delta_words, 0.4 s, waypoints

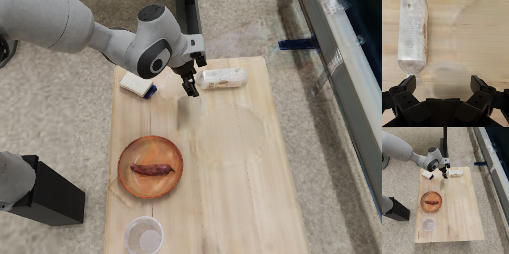R 4 815 570, 32 95 2, 9 0 -100, 85. Camera 931, -1 89 45, 100 1 0

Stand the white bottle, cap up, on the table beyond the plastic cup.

R right 58 down 21 away 78 tipaway 1 ccw 1 tipright 7
